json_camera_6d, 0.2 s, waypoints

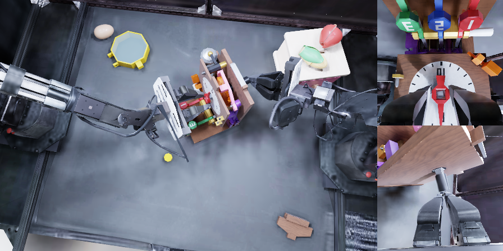R 163 -117 621, -80 -34 49, -8 -76 -65, 0. L 38 -63 615, 80 -21 56, -38 -90 21, 22. Camera 718, -1 -23 -97
{"right": {"position": [0.163, -0.117, 0.621], "rotation": [-0.591, 0.561, -0.580, -0.082, -0.756, -0.649], "gripper": 0.000}, "left": {"position": [0.038, -0.063, 0.615], "rotation": [-0.465, 0.381, 0.799, -0.383, -0.900, 0.206], "gripper": 0.022}}

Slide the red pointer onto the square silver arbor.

{"right": {"position": [0.157, -0.112, 0.620], "rotation": [-0.571, 0.584, -0.577, -0.102, -0.748, -0.656], "gripper": 0.000}, "left": {"position": [0.039, -0.066, 0.615], "rotation": [-0.463, 0.382, 0.800, -0.385, -0.899, 0.207], "gripper": 0.012}}
